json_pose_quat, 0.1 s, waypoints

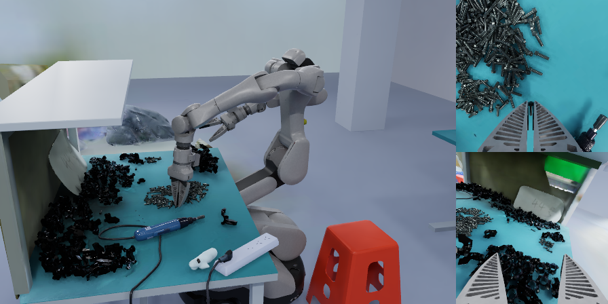R 352 -256 154, 91 1 -41, 14 -95 28, 119. L 631 242 34, 12 0 -99, -58 81 -7, 9. Camera 987 1732 810, -34 -88 -34, -93 36 0
{"right": {"position": [0.352, -0.256, 0.154], "rotation": [0.080, 0.828, 0.134, 0.538], "gripper": 0.119}, "left": {"position": [0.631, 0.242, 0.034], "rotation": [0.056, -0.305, 0.950, -0.017], "gripper": 0.009}}

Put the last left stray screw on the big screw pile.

{"left": {"position": [0.632, 0.241, 0.040], "rotation": [0.055, -0.308, 0.950, -0.021], "gripper": 0.005}}
